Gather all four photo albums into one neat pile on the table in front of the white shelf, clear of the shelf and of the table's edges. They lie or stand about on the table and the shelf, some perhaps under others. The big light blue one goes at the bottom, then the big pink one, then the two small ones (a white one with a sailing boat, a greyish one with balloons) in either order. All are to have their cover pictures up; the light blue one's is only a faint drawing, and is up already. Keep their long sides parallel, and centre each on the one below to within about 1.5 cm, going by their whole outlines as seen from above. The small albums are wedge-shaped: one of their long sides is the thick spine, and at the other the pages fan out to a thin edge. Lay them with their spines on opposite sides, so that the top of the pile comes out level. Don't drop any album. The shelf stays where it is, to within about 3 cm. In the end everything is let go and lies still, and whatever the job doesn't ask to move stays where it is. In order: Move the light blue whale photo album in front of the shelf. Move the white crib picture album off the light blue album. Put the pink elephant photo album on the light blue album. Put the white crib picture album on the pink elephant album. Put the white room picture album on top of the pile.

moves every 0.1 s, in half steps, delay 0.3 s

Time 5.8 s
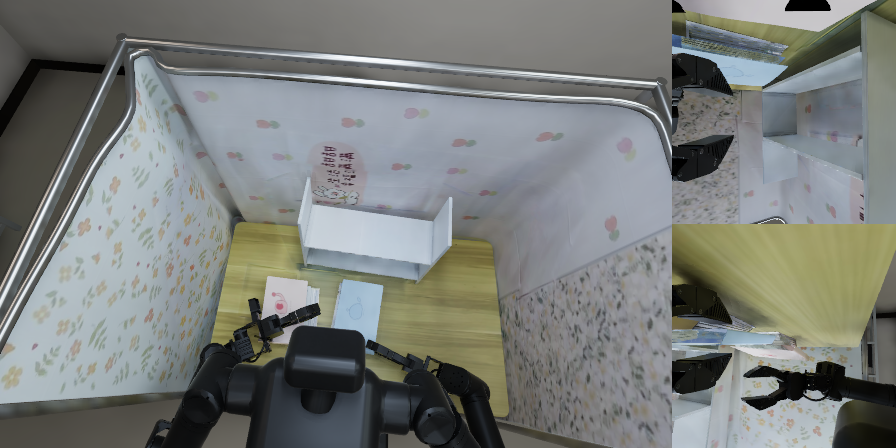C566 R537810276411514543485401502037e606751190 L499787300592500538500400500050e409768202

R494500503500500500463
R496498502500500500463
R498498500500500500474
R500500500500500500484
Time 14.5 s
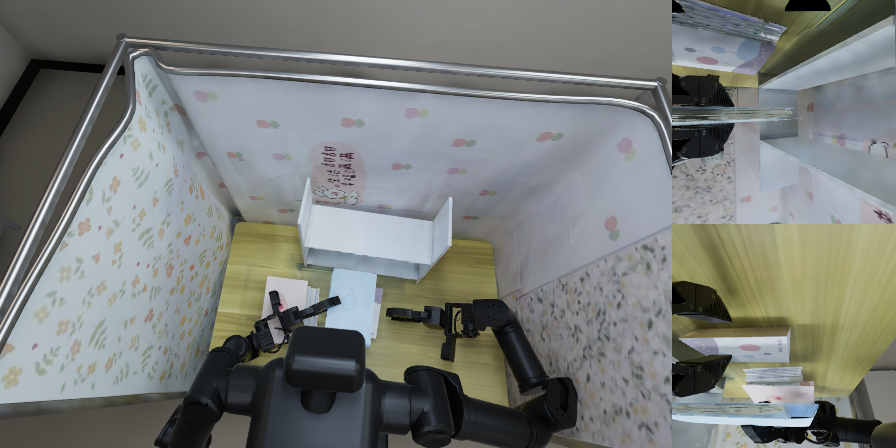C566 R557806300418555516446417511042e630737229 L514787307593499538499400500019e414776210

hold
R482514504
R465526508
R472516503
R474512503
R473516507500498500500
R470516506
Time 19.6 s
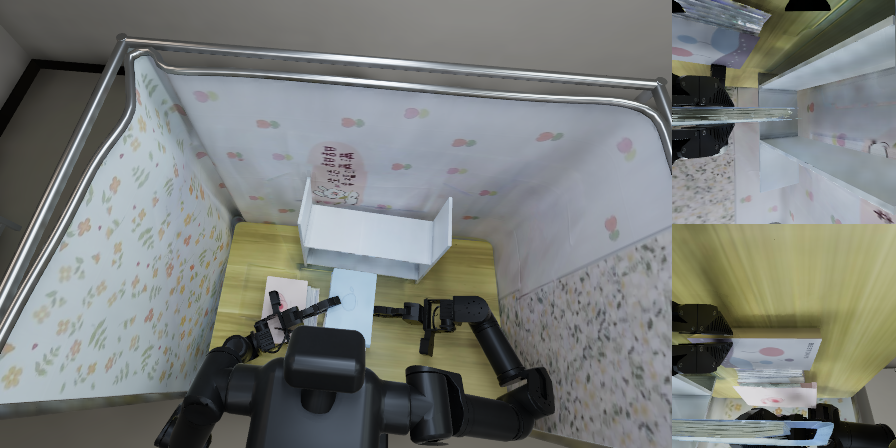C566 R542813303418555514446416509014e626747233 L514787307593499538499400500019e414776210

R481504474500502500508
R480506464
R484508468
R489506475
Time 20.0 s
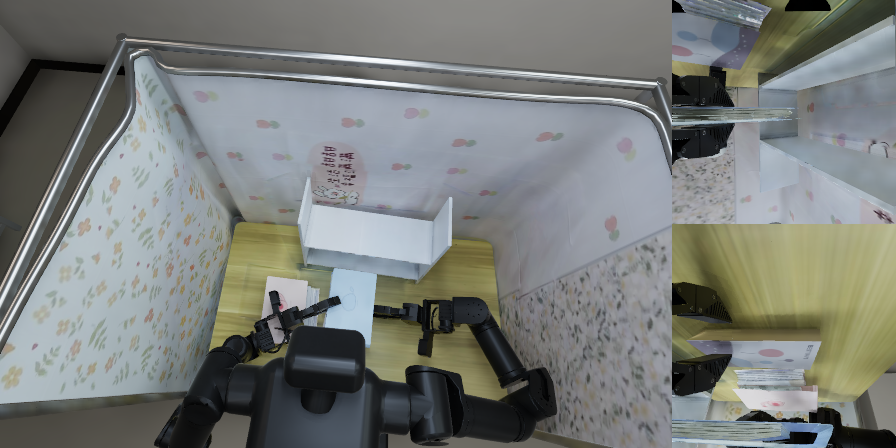C566 R540813301418556516445417510041e626746232 L514787307593499538499400500019e414776210

R494504487500502500500
R493502489
R493502489
R492504487
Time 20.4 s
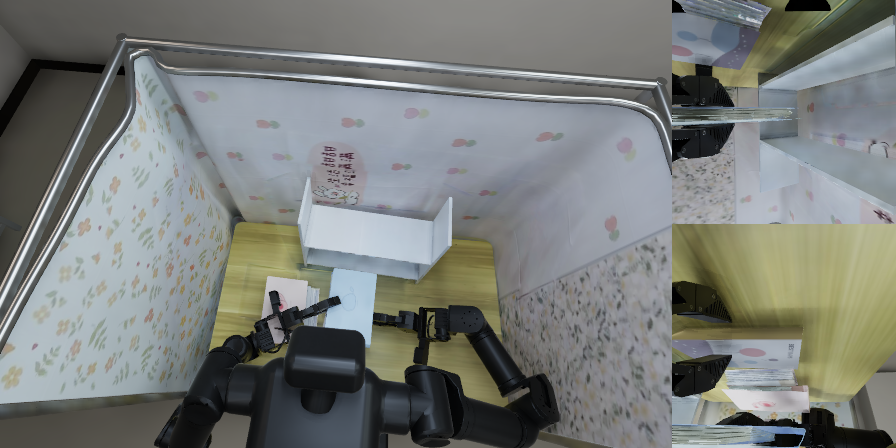C566 R538814297418556516445417510041e626746228 L514787307593499538499400500019e414776210

R495504489
R493504489
R493504489500502500500
R495502493
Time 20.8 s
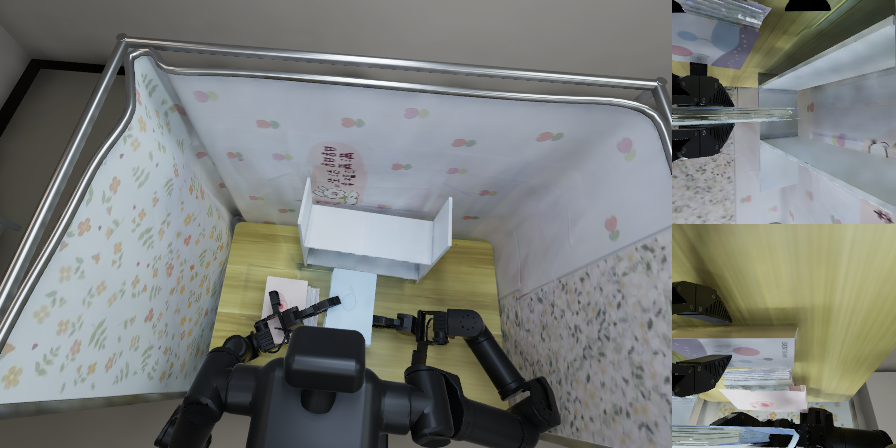C566 R536815295418556516445417510041e626746226 L514787307593499538499400500019e414776210

R499502494
hold
hold
hold
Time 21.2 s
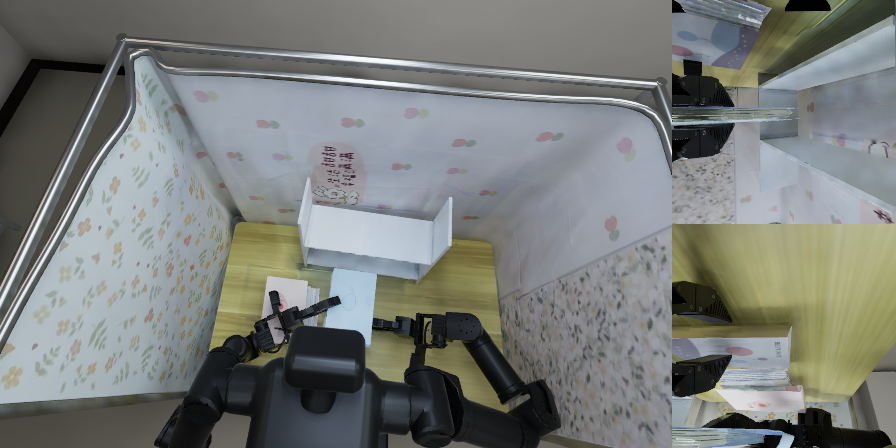C566 R535815293419556517446417511041e626746224 L514787307593499538499400500019e414776210

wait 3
R496502498
R492506499500504500500
R490508497
R493504495498502500460
R498502498498500500460
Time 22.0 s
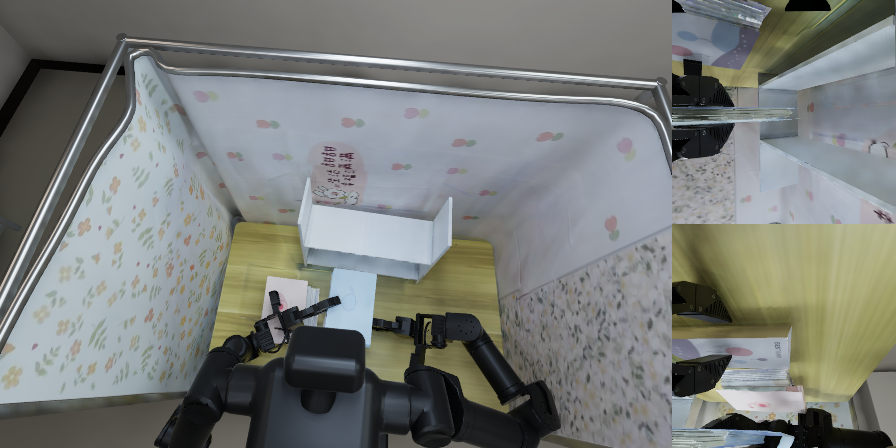C566 R535815294419555518446417511041e626746224 L514787307593499538499400500019e414776210

R498500498500500500469
R502504498500500498475
R502504498500500498475
R502504498498500498475
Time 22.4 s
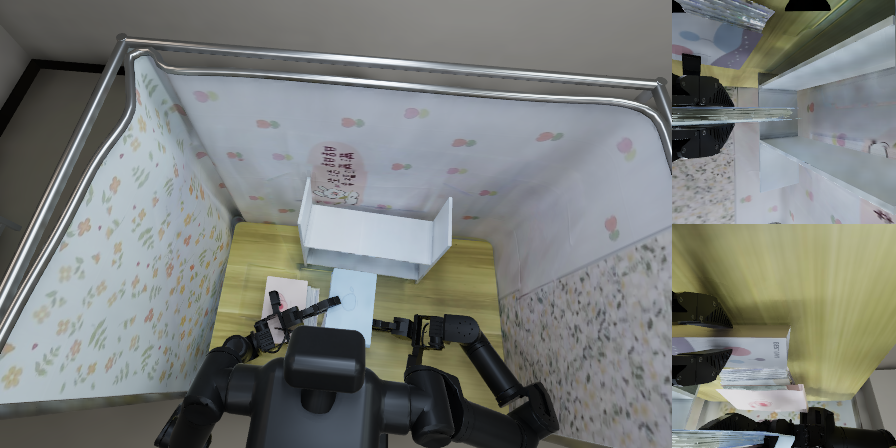C566 R534815293419555518446416512027e625747223 L514787307593499538499400500019e414776210

R502504498
R502506498
R504506498
R504504498
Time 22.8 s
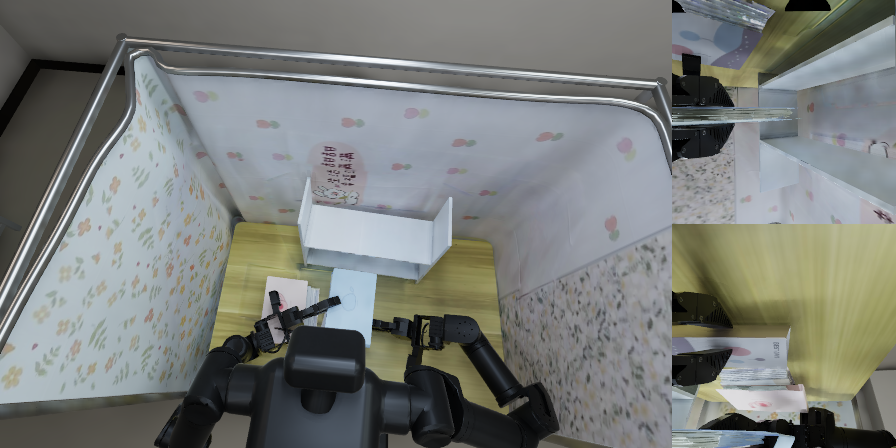C566 R534815293419555518446417512027e626746223 L514787307593499538499400500019e414776210

R504504498
R504506498
R502506498
R502504498
R504504498
R520494500
R534482500
R552474512
R561472519498500500490
R555480522
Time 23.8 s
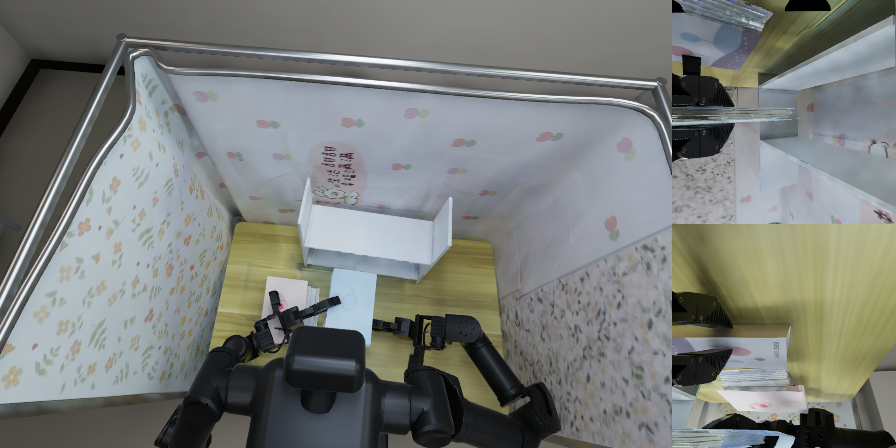C566 R537814293419556518445417513027e627744223 L514787307593499538499400500019e414776210

R553480524496502498490
R559478525
R562476529498502498490 Le489498505
R562474511500510498490 Le489496505
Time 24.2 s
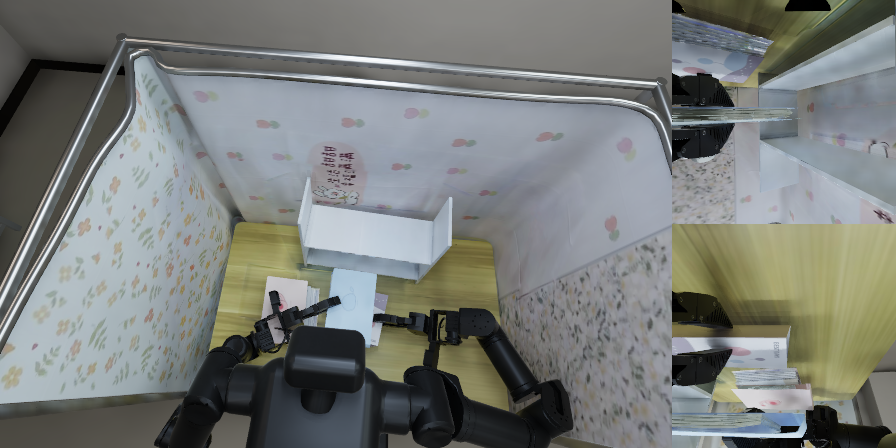C566 R548810296419557517445418515027e630737225 L514787307593499538499400500019e414776210

R564472492500516498490
R558482479498516500490
R558482479504522502490
R561486475510530501490
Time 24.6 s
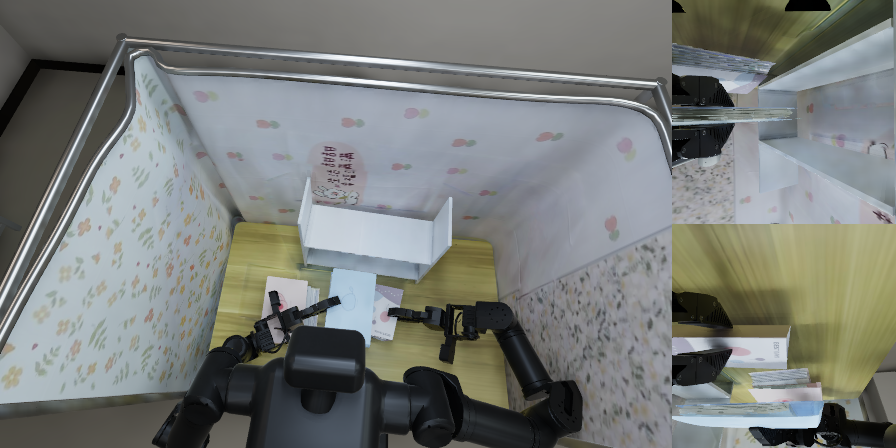C566 R561805299422559521444419518027e630735222 L514788307593500538500400500019e413776211

R538490479508520503490
R536490478510522503490
R549486474516530502490e440506402
R558490463517538504490e425500392
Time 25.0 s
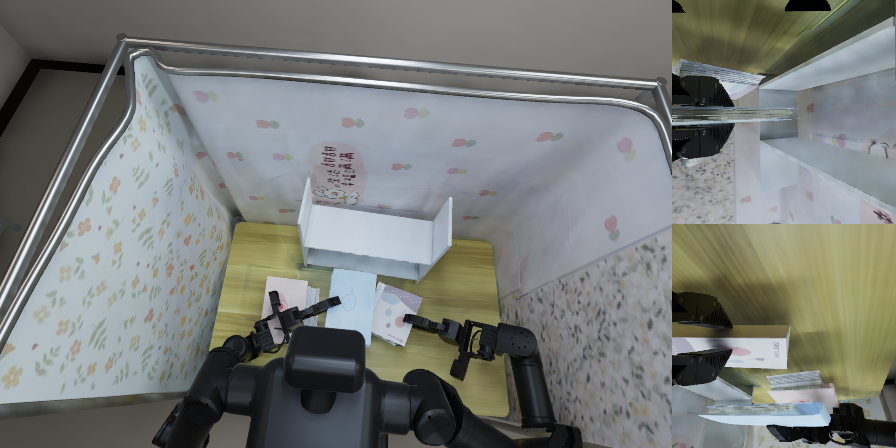C566 R572804294426557535448418523027e622739204 L514788307593499538499400500019e413776211

R560490461514536502490
R558492465512536503490 L525514493501500506490
R557492471512536503490 L550528484501502512490
R534494484508522501490e459488463 L539516485501502506490
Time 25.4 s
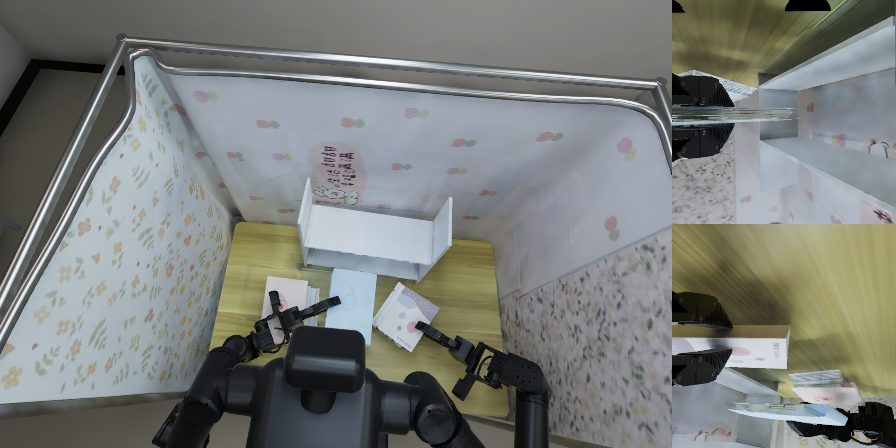C566 R583802287436551557454415525027e610741187 L514788307593499538499400500019e414776211

R533500492504522502490e475486475 L539516487501500506490
R543504491502528504490 L551528486501500512490
R533504492500520504490 L541516485501502506490e503506508
R536508502497520504490 L539518487501502506490e499506512
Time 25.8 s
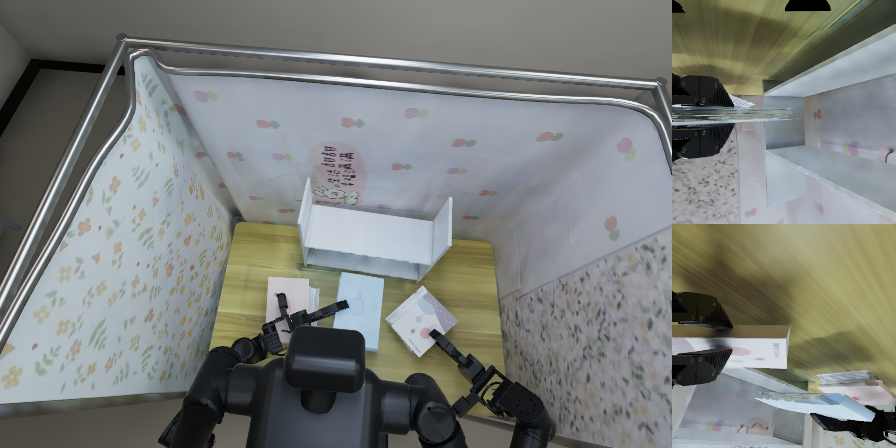C566 R592801284449547572460413528026e598742177 L522793305593506537507400498019e417777211

R548514510495530507490 L552534480501502512490
R533512506497522504490 L540522483501502508490
R530514513493520507490 L539520485501502506490
R541520521489526507490 L547530486501502512490e514510512
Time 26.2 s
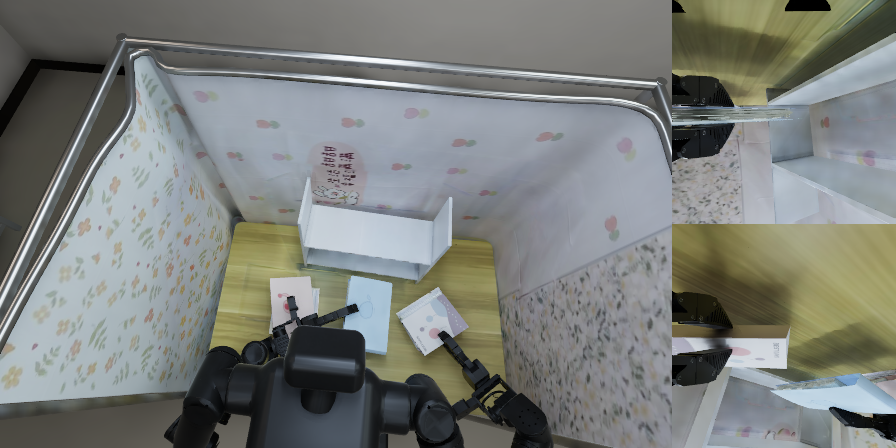C566 R602804283462548579468413538026e594741174 L532798301592512536514401497019e420779211

R530518517493520505490 L541520485499502508490e504508516
R522512516495516507490 L527518489
R526514517495518507490e508496501 L519524492500502504490
R526514517495516505490e508496501 L517524492498500504490
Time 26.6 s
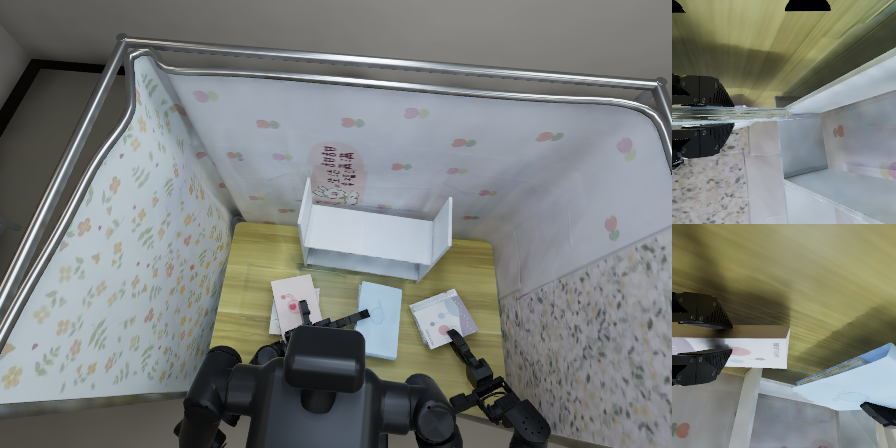C566 R609808285472552581477415548026e592742174 L540801299592516535519402496019e424780212

R515512510493512505490 L514518496500500504490
R509504509497508504490 L509514495e488504518
R501498506 L504514500e480504520
R497496504 L504518498
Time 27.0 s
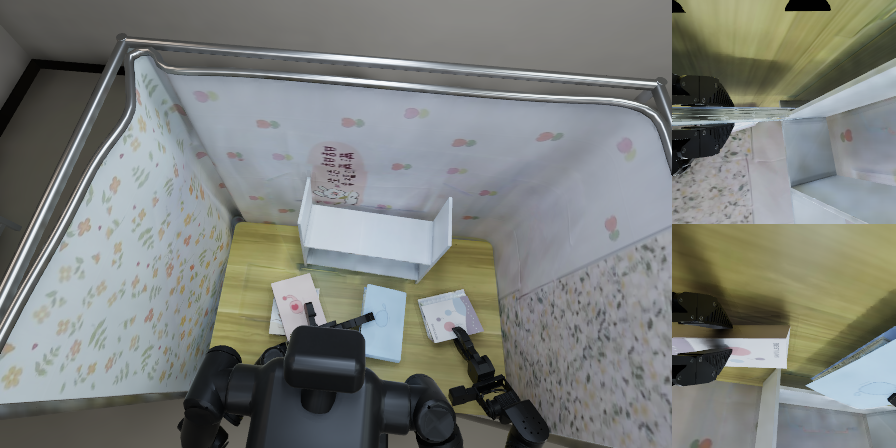C566 R614812288480556580486417554026e593742174 L543805297592519535522403495019e424781214

R498496504 L502518498
R498496504 L500518498
R498496504 L500516500
R498496504 L502516500e490502513
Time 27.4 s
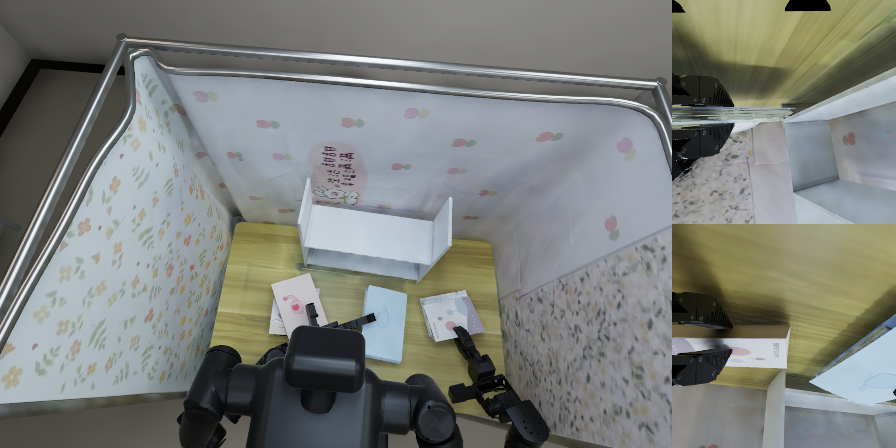C566 R615812288481556580487417555026e593742174 L544807297592519535522403495019e423782216

R498496504 L502514500e488502516
R498498504 L502510498
R498498504 L502504498
hold
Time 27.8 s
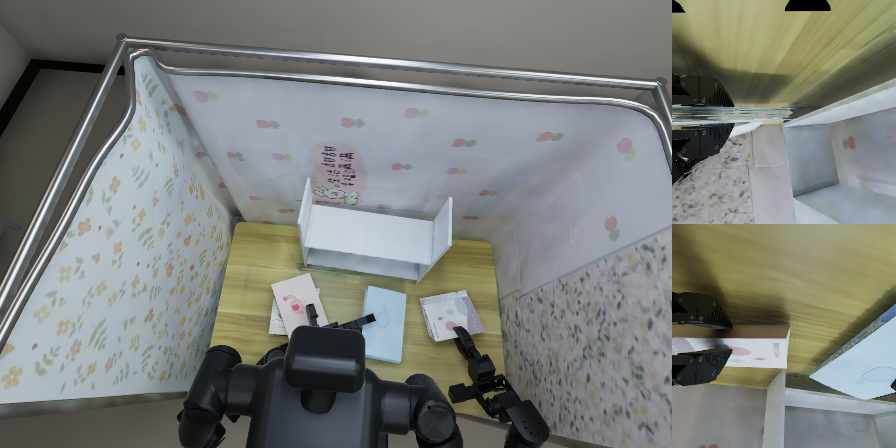C566 R615812288481556581488417555026e593742174 L544810297592519535522403495019e422782217

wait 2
R500508500 L498504498500500504490
R500516500 L496504498501500508490
R500520500 L494498497501500508490
R498518500 L495498495501500508490
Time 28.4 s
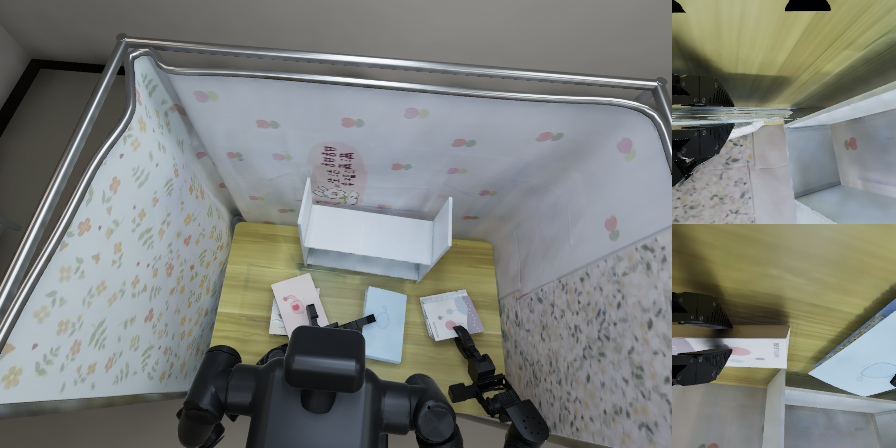C566 R614812289481556581488417554026e593743174 L544811297592520535523403495019e421782218

R498512500 L495500495501500508490
R500504500 L496500497501500508490
R502502498500500498517 L502496496502500514516
R502504498500500498517 L508490497502500518516e499502506
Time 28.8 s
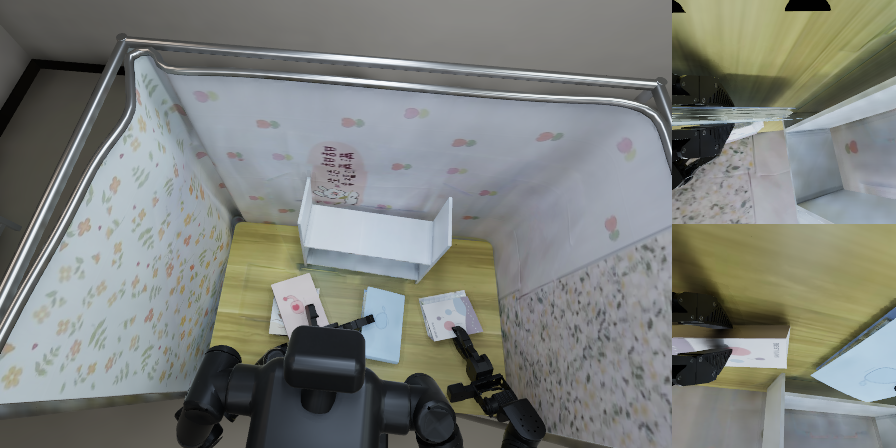C566 R614815289481555581488417554026e593744175 L543811297590525535529404494019e421782218

R502502498500500500514 L510490497502500518525e503504510
R502504498500500500506 L512490499504502518518
R505486473 L512494501504502518523
R506466451498498498500e497452474 L512492503504500516516
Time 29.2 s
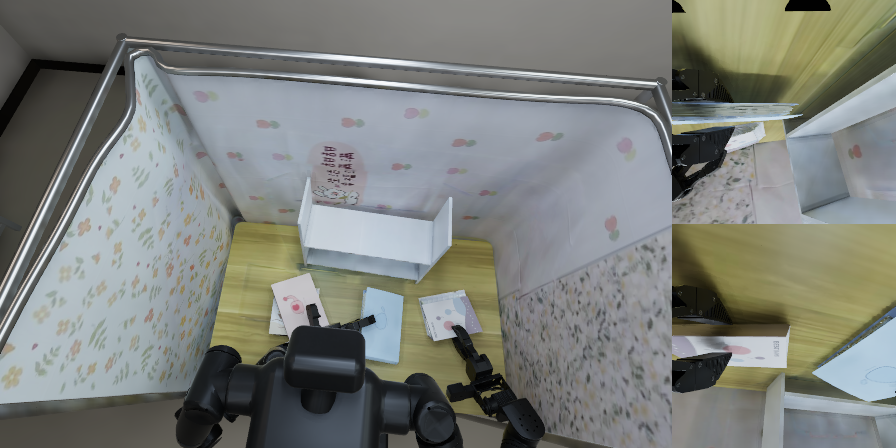C566 R614815289481555581488417554040e593743175 L543810296586535536540409493035e421782218

R510470448e497448474 L510494501503500512510
R504490469 L506498499504500514500
R501502488 L502506500504500518500
R499502494 L488504503501500510500e486502516
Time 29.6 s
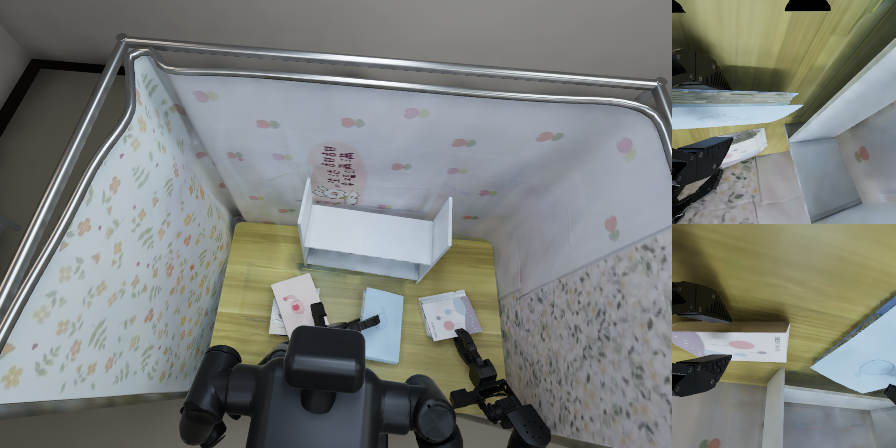C566 R615809283480555581487416553041e592740172 L546809296582544536550414491057e423783220

R500504496 L472506505e467494514
R500504496 L461512509
R500504496 L461512509
R500504496 L461514507
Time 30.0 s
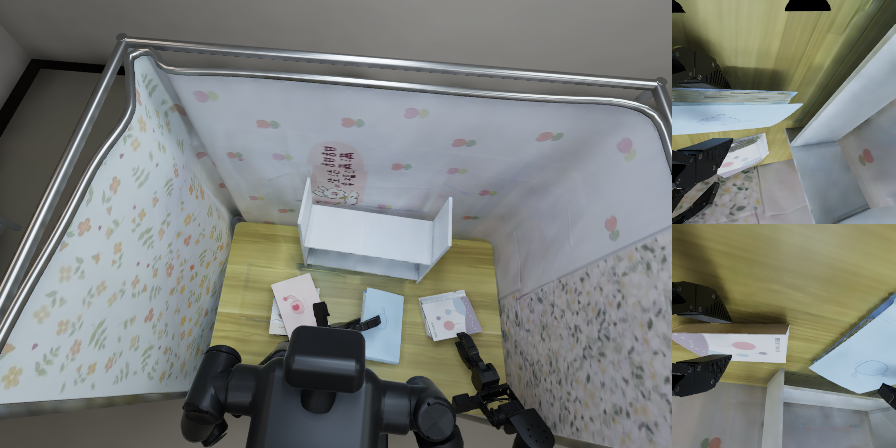C566 R615809282480555581487417554041e592737171 L543810296579550537556418490058e422783221

R500504496 L461514507
R500504496e506490499 L463498508
R500502496e508488499 L467488510
L473486507498498502500
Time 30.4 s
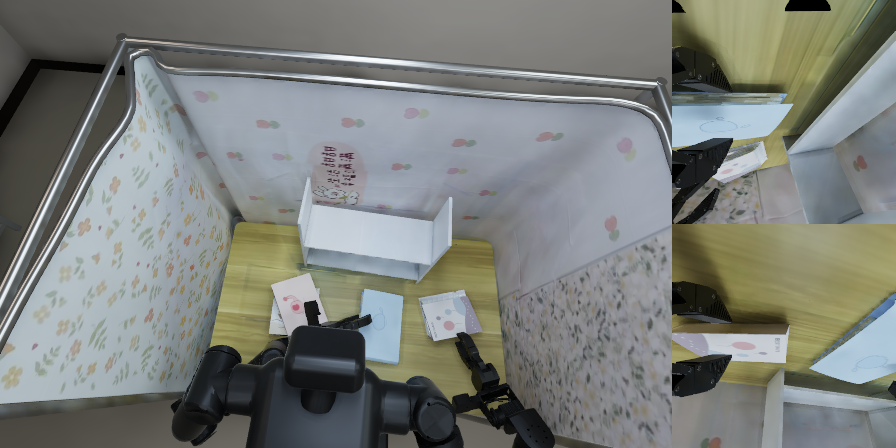C566 R615809282480555581487417554041e592737171 L536812298579549537556418490058e415781222

L476490505
L482492504
L484496504498498502500
L486498504
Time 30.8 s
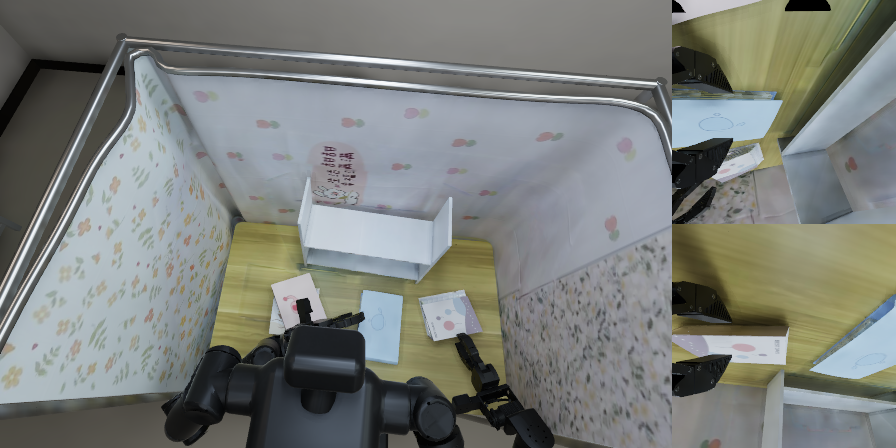C566 R615810281481556581487417554041e593736171 L531809299579550537556418491058e411780222

L486498504
L486498504
L486498502498500502500
L490500501
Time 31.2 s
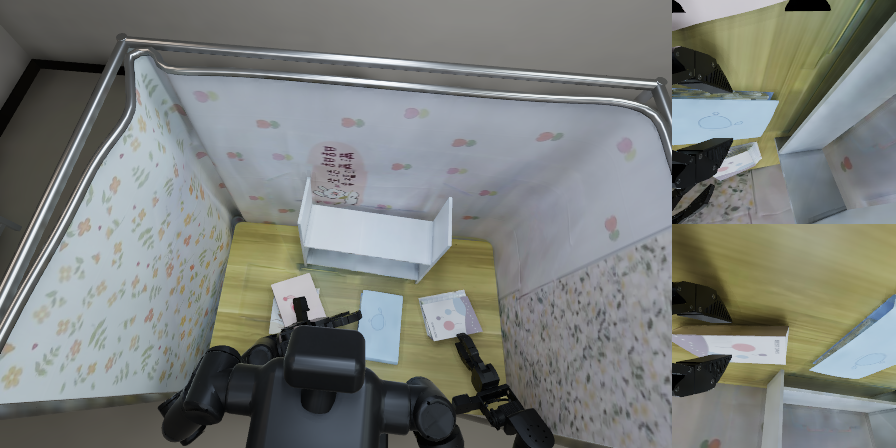C566 R615810281480556581487417554041e593735171 L529807300578550537556418492058e409779222

L494502501e505500491
L496504500e507500491
L496504500
L496504500
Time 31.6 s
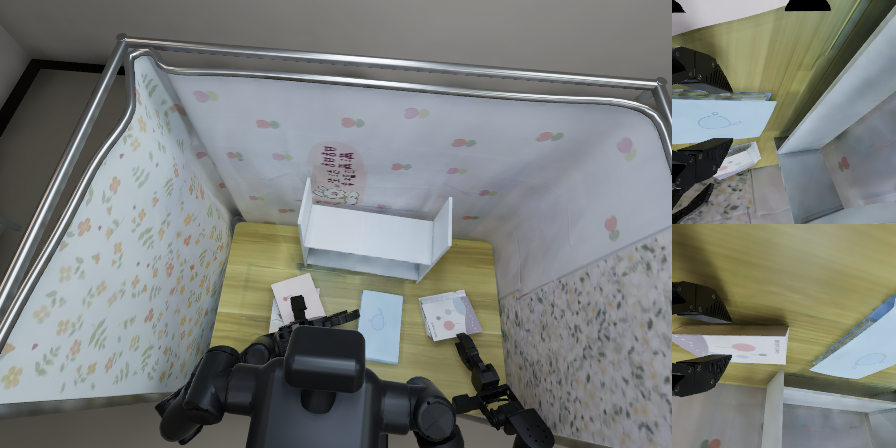C566 R615810281480556581487417554041e593735171 L527806300578550536556418492058e408778222

L496504500
L496504500
L498504500
L498504500
L498504500
L498504500
L498504500
L498504500
L498504500
hold
R476470501504490500505 L491482525484492502500
R450442502508482497505 L484460548470484504500
R444438507507482495509 L485446558480482500500
R447448510505484495507 L485456546486486500500
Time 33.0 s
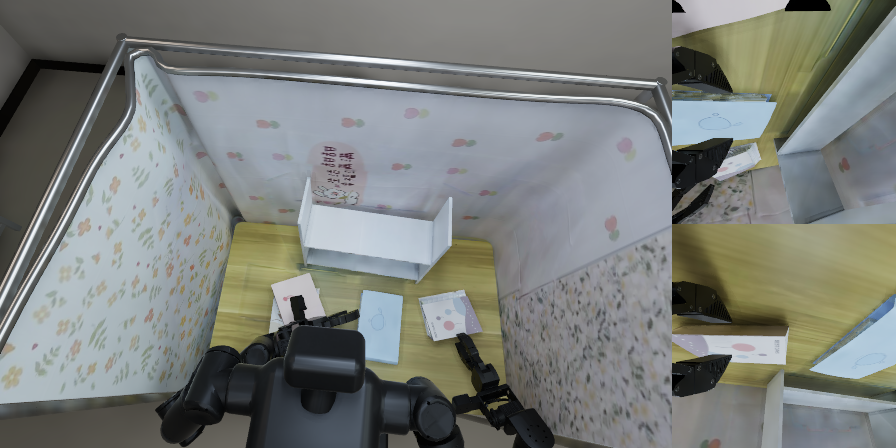C566 R613808282478555581486416553042e593734171 L526807300576555534558419500058e410779223

R449452512506484497505 L484464536484488500500
R467468508504490498500 L489474529492492501500
R465472508503488496505e506480497 L480476520494490499500
R451464512505484495505e508478499 L466476516490488497500
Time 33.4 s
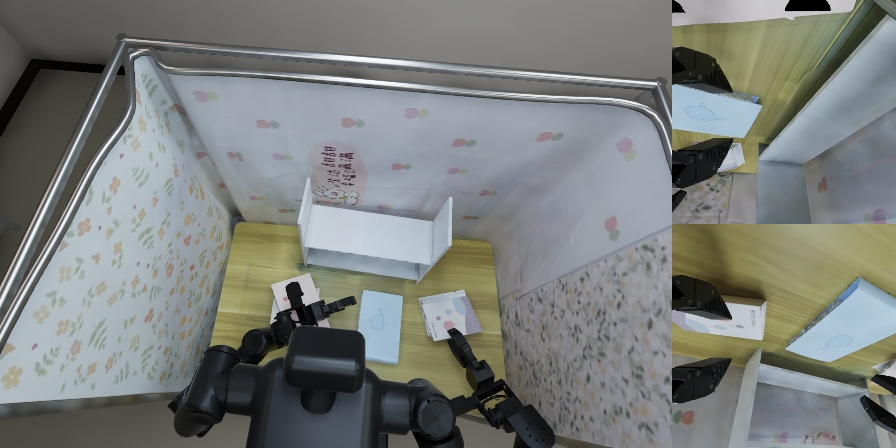C566 R602796284469551580477414546050e592731169 L523798310572561533558421519058e416783226

R445462513507482495500 L460476517490486497500
R443470515507480495500 L447482510493484495500
R437478516507478493500 L436484500497484492500
R446480517507480493500 L437492495498486496500
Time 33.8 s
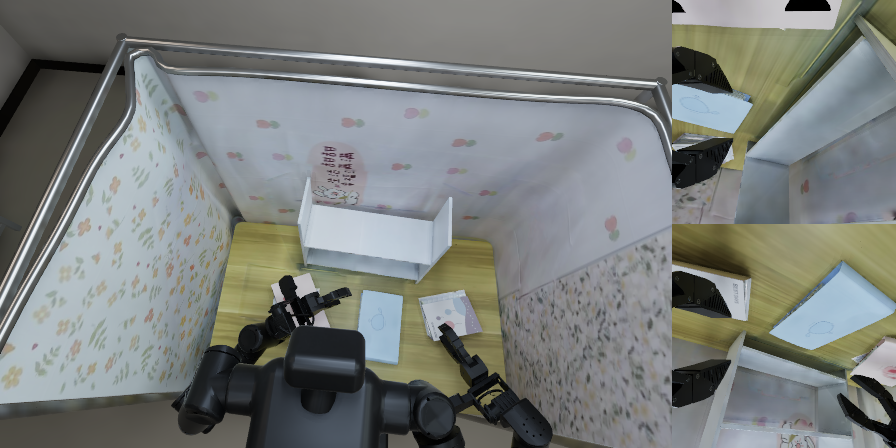C566 R592789286462548579471413540055e593728169 L517794313570562535556422528058e416783226

R449490514507480495505 L437494491498486496500
R447500514507480495505 L432494486499486492500
R443500515509478495500 L426498485501484494500e470438417
R461498511507486495500 L448502488500490498500e491460441
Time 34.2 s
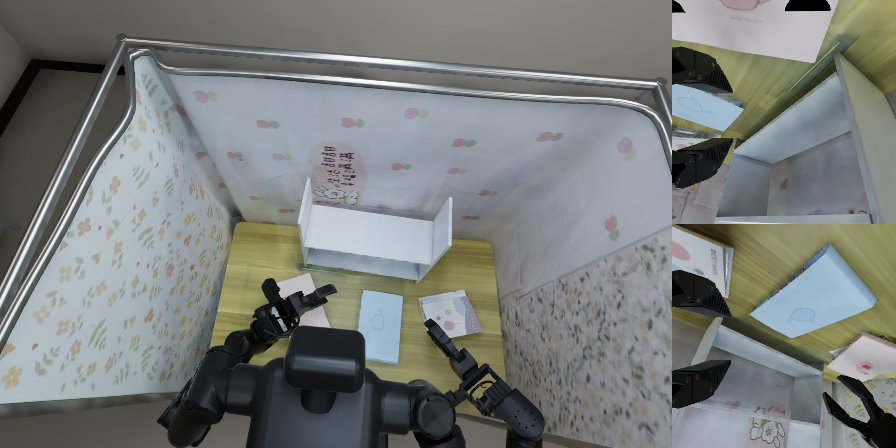C566 R581785289453547575462413531056e595730170 L505791313569559542548419535058e411777217

R463506510505486495500 L450504488500490498500
R451516512507480493500e523520523 L438500487502488496500
R441516515509476493500 L425506481500486498500
R463508510505486495500 L452506488500492502500
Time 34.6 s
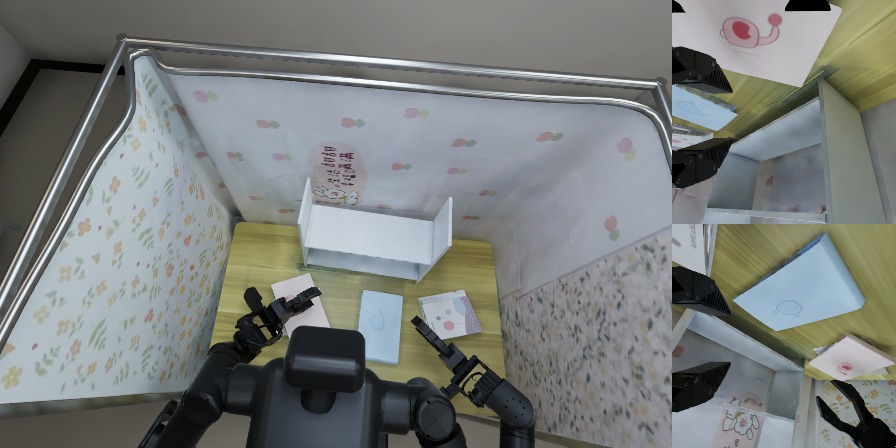C566 R572786291446545571456413522060e598734173 L493790311568555548541417538058e406766204

R463508512506486497500 L456516485501492508500
R451518514507480493500 L446518482505490509500e523448443
R440518517509474493500 L435528476503488512500e529438436
R440516517509476495500 L435534476504490518500
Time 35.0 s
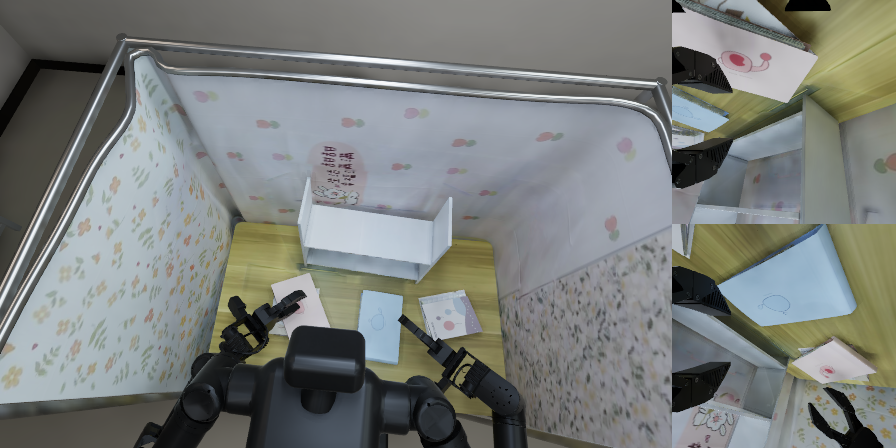C566 R563789293439544566451414512060e602738178 L482791309564555554539417539058e405755193

R444516517509476495500 L438538471505492522500
R441516515509476493500 L442538471506492519500
R463510512505486495500 L463526480503494512500
R457512513505484495500 L487514490e484476500
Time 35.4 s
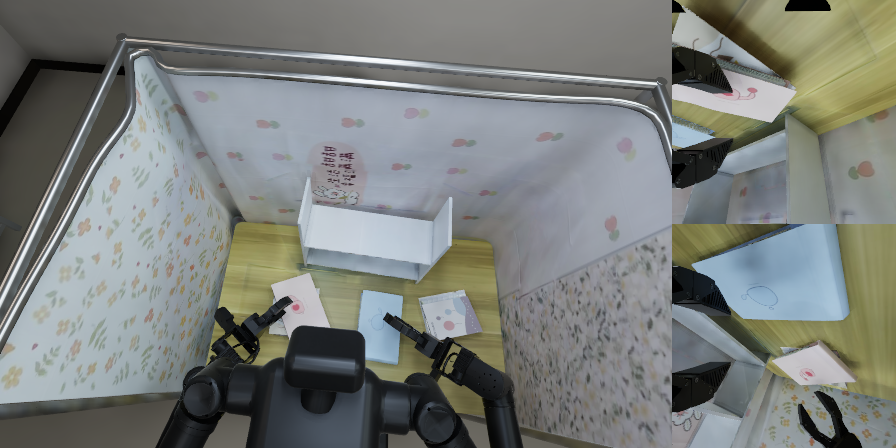C566 R551793296430543557446416497060e608743186 L469797304553559561546420538058e409745184

R444520517507476493500 Le471486510
R444516517507476493500e539516570 L504500498
R444516517507476493500e537514578
R438520517507472493500
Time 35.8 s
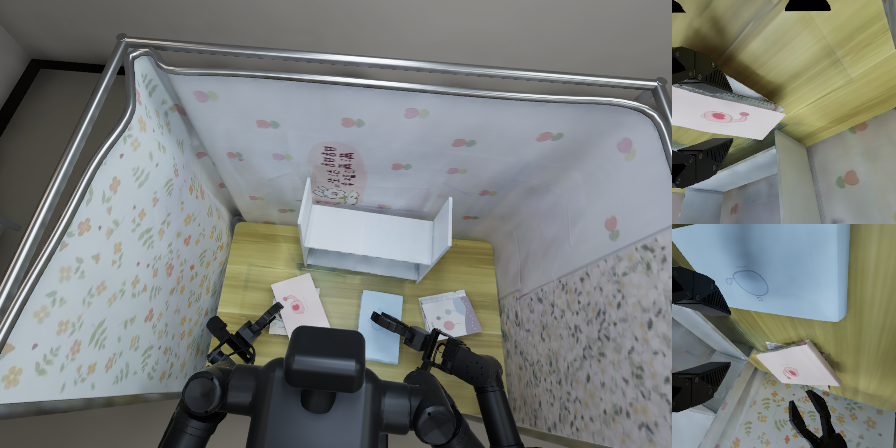C566 R540796298424544548444419486060e613747196 L464801301548561563549422539058e410738180

R442516519507476493500
R442514521507476493500 Le483494508
R436516520507474493500 Le483492508
R442516521507476493500 L504500498
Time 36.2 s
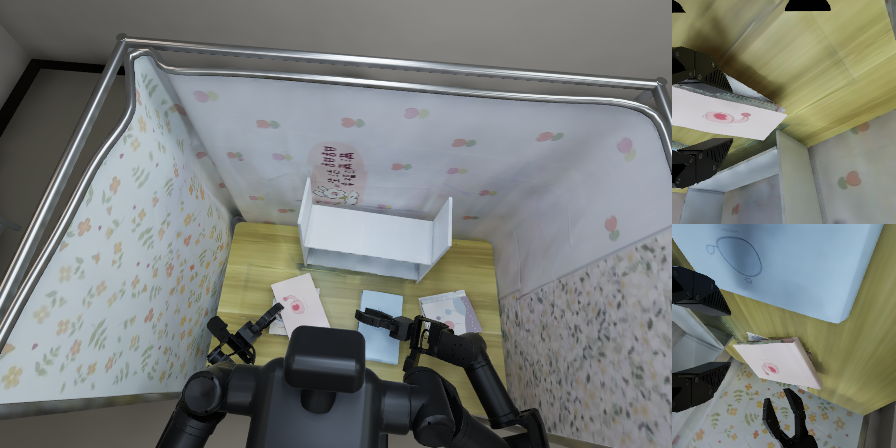C566 R528800301419546536444422472060e619752212 L464801301548561563549422539058e408737181

R440512521507474493500
R438512523507474493500
R443508527509478495500
R466504520506486497500
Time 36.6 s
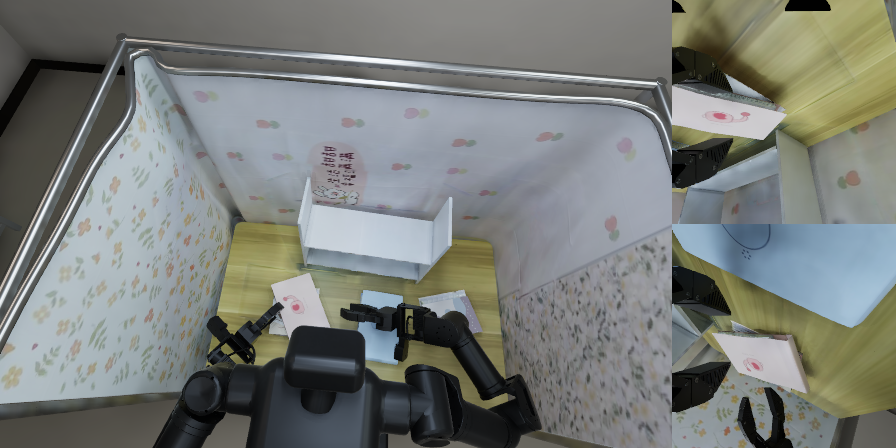C566 R516804303415549522447425460060e618758229 L464800302548561563549422539058e407737181

R471502513504488498500
R471506513504488498500
R471504513504490498500
R477504511504492498500
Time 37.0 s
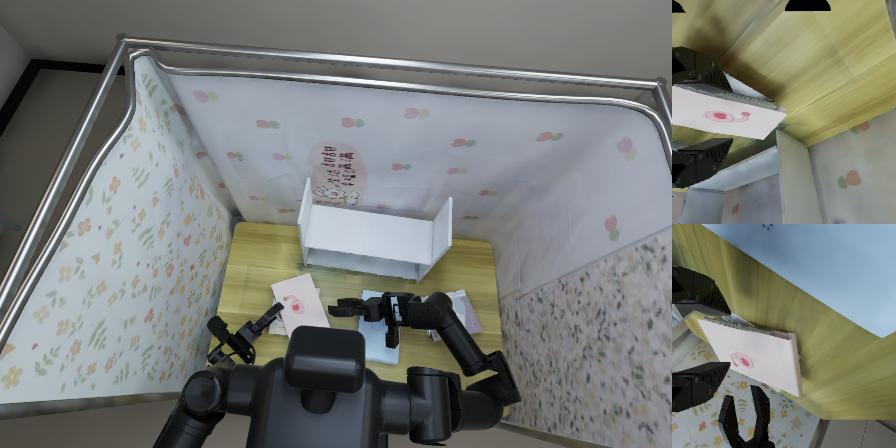C566 R507806306415550513450428451060e613765242 L464800301548561563549422538058e407737181

R481504510504492498500
R485504508502494498500 Le491496505
R487502508502496498500 Le491496505
R489504507502496498500
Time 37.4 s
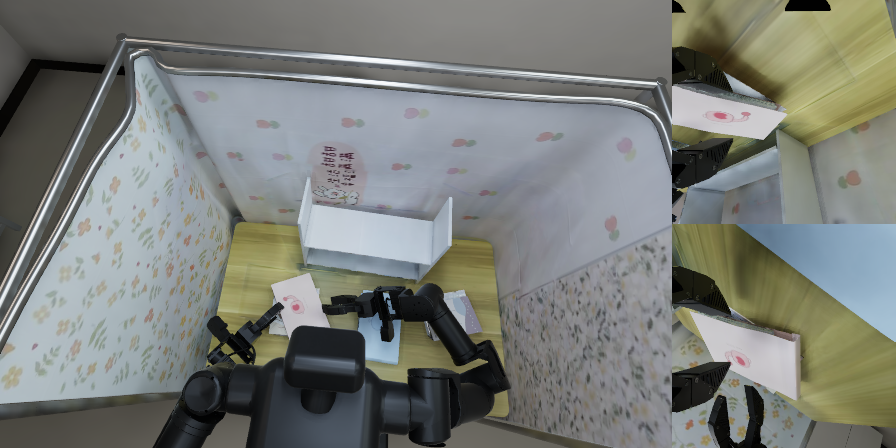C566 R502807307414551508453430446060e609767248 L464800301548561563549422538058e406736182

R489504507502496498500
R489502507502496500500
R493502507
R498502504
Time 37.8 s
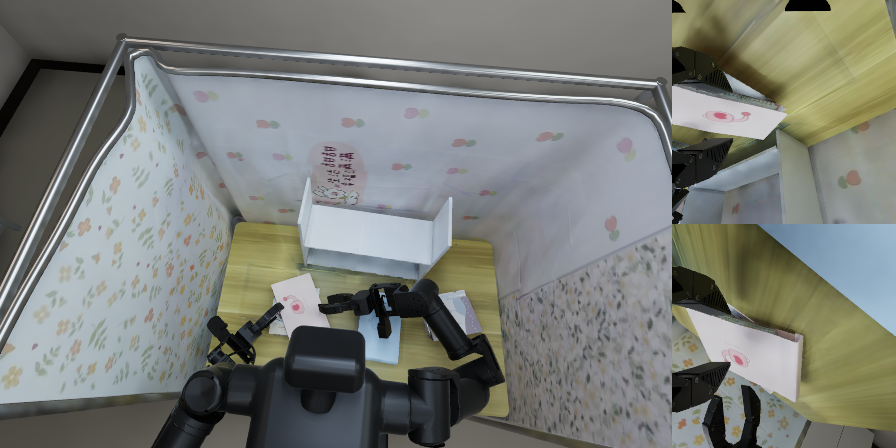C566 R499807308415552506454431444060e607768251 L464800301548561563549422538058e405736182

Re505494507
Re505494507
hold
R500500504
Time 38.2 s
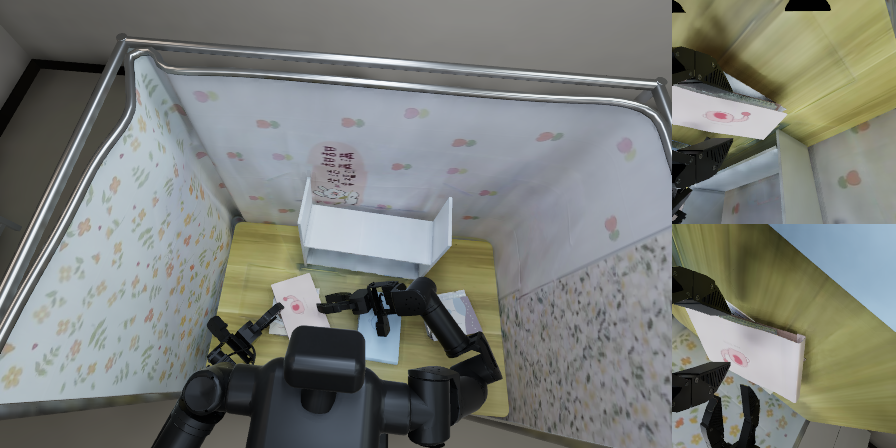C566 R498807308414552505455431443060e606768253 L464800301548561563549422538058e405736182

R500500504
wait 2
R492512499 L506512503
R485520496 L509522507
R483520492 L509522507
R485512492 L511514507
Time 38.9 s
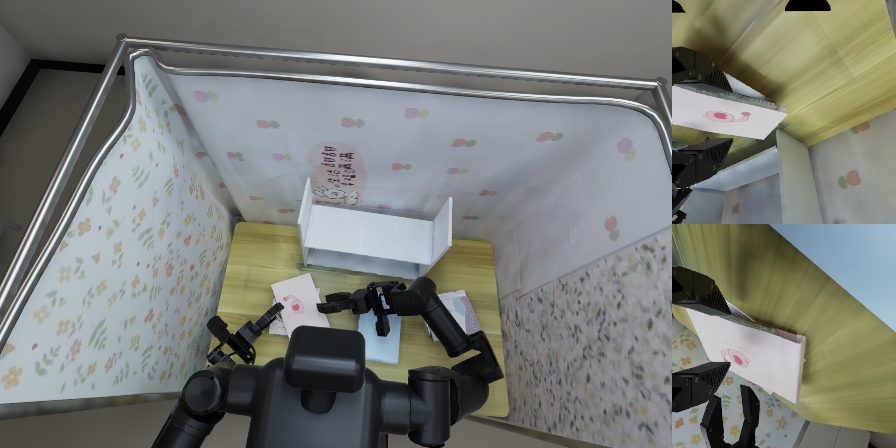C566 R498808309415552506454432443060e606768253 L465801302548561563549422538058e406737182

R485504492 L511508507
R485502494 L511504509
R489500493 L505502505
R491498493 L505502505
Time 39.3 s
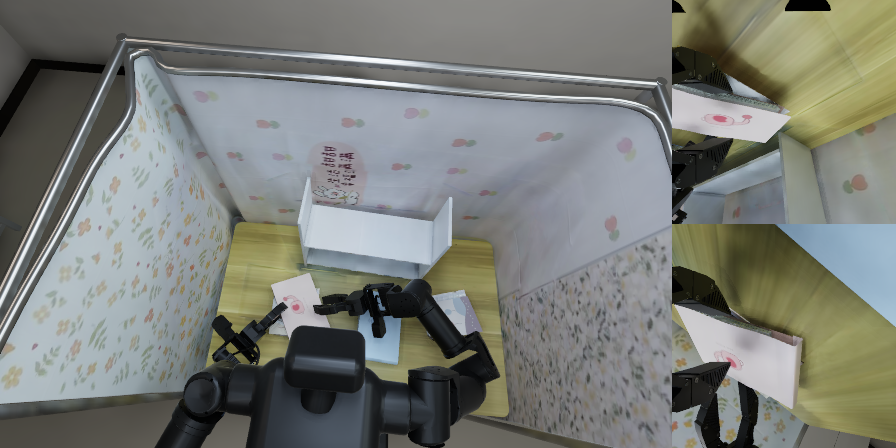C566 R495811308415552505454432443060e604769253 L467804303548561563549422538058e406741183

R489496493 L507502505
R485494490 L511502505
R482494486 L513500505
R484492484 L510500503
